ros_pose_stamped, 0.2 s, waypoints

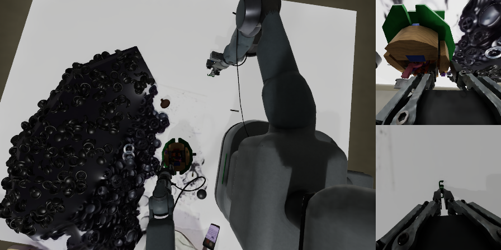R 165 -586 31, 24 1 -97, -1 -100 -2, 8. L 346 6 186, 11 -49 -86, 98 21 0, 30. Camera 246 -89 1187, 2 -12 -99, -99 -16 0
right_pose: {position: {x: 0.1649, y: -0.5859, z: 0.0312}, orientation: {x: -0.993, y: 0.008, z: -0.122, w: 0.007}}
right_gripper: {position: 0.0076}
left_pose: {position: {x: 0.3460, y: 0.0056, z: 0.1857}, orientation: {x: 0.606, y: 0.752, z: -0.163, w: 0.203}}
left_gripper: {position: 0.0299}

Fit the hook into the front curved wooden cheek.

right_pose: {position: {x: 0.1664, y: -0.5811, z: 0.0569}, orientation: {x: -0.992, y: 0.008, z: -0.125, w: 0.009}}
right_gripper: {position: 0.0000}
left_pose: {position: {x: 0.3454, y: 0.0098, z: 0.1926}, orientation: {x: 0.606, y: 0.752, z: -0.162, w: 0.204}}
